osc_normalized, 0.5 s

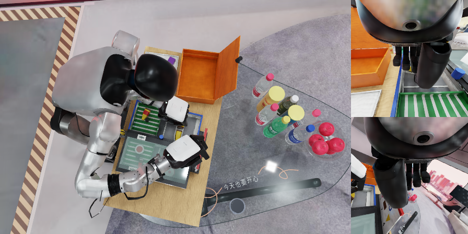R 302 -140 377, 53 -1 -85, 45 85 28, 38, tips 6 85 207, -10 174 199, -14 78 131, -32 79 122, -52 87 115. L 182 7 209, -14 -41 -90, -98 21 5, 1, tips -59 -112 197, -68 -150 183, -50 -79 119, -66 -79 108, -83 -83 96. Camera 234 -315 1457, -4 27 -96, 99 16 0

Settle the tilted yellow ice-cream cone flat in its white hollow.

[0.000, 0.000, 0.000, 0.000, 0.000, 0.000, 0.22, 0.000, 0.000, 0.000, 0.000, 0.000, 0.000, 0.000, 0.000, 0.000, 0.000, 0.000, 0.000, 0.000, 0.000, 0.000, 0.062, -0.014, 0.072, 0.007, 0.025, 0.012, 0.62, 0.000, 0.011, 0.000, -0.008, -0.050, 0.008, 0.000, 0.000, 0.000, 0.000, 0.000, 0.000, 0.000, 0.000, 0.000]
